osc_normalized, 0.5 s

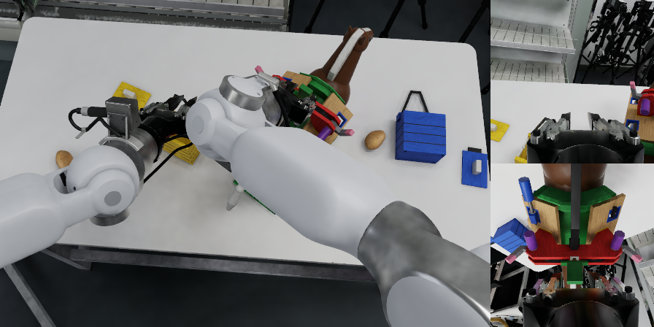R 613 -131 310, 57 -43 -70, 59 81 -1, 39. L 609 83 276, 76 -27 -59, -19 -96 21, 26. Camera 184 -41 1081, 35 1 -94, 4 -100 0

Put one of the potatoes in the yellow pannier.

[-0.074, 0.057, 0.087, 0.000, 0.000, 0.000, 0.11, -0.048, 0.219, -0.152, 0.011, 0.065, 0.131, -0.41]
